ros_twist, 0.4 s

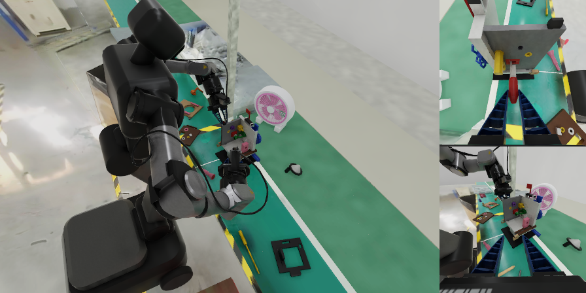R 261 -237 196, 40 85 -33, 91 -42 3, 40. L 364 56 136, 7 -66 -75, -99 -11 1, 20. Camera -130 -892 1081, 31 62 -73, 90 -43 1

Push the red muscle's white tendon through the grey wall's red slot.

right_twist: {linear: {x: 0.000, y: 0.000, z: 0.000}, angular: {x: 0.00, y: 0.00, z: 0.00}}
right_gripper: {position: 0.040}
left_twist: {linear: {x: 0.001, y: -0.010, z: 0.000}, angular: {x: 0.00, y: 0.00, z: 0.00}}
left_gripper: {position: 0.000}
